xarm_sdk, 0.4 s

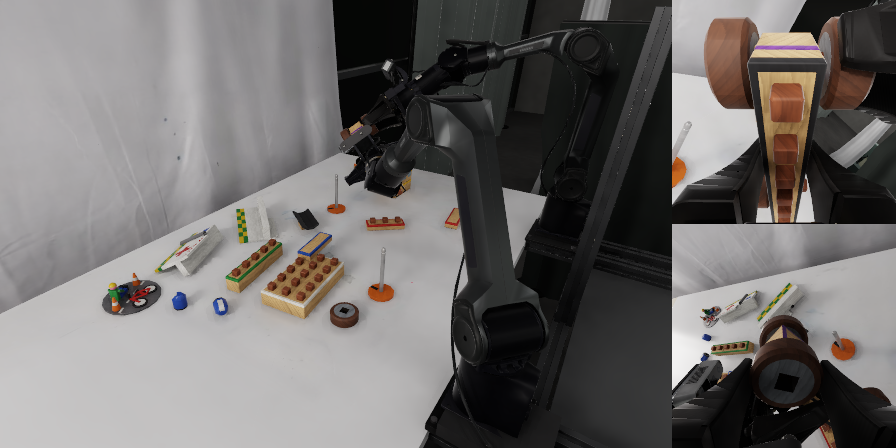R 428 -133 253, 64 50 -58, 20 -84 -50, 51. L 418 -130 180, 56 -82 -10, -65 -51 57, 31. Camera -47 715 497, 50 -73 -47, -83 -56 0
right.set_servo_cartesian([427.8, -133.2, 252.6, -139.0, -39.7, -15.8])
right.set_gripper_position(438)
left.set_servo_cartesian([417.8, -130.0, 179.9, 99.5, -54.5, 26.4])
left.set_gripper_position(265)

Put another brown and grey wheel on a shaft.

right.set_servo_cartesian([430.1, -128.6, 237.8, -139.8, -37.8, -14.8])
right.set_gripper_position(88)
left.set_servo_cartesian([403.0, -143.9, 203.9, 93.2, -56.9, 28.4])
left.set_gripper_position(0)
